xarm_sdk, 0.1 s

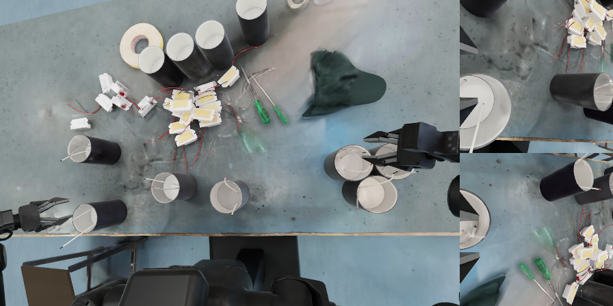R 342 -443 265, 13 63 -76, 98 -21 -1, 36. L 221 499 205, 18 -62 -76, -96 -27 -1, 47. Camera 284 -228 909, 12 20 -97, -6 -98 -21
right.set_servo_cartesian([342.2, -442.9, 264.8, -179.6, -40.3, 77.6])
right.set_gripper_position(284)
left.set_servo_cartesian([220.6, 499.0, 204.6, -179.5, -40.4, -74.7])
left.set_gripper_position(378)

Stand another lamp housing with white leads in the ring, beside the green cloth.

right.set_servo_cartesian([337.7, -409.3, 271.0, -180.3, -39.9, 80.6])
right.set_gripper_position(286)
left.set_servo_cartesian([220.5, 499.0, 204.6, -179.5, -40.3, -74.7])
left.set_gripper_position(368)
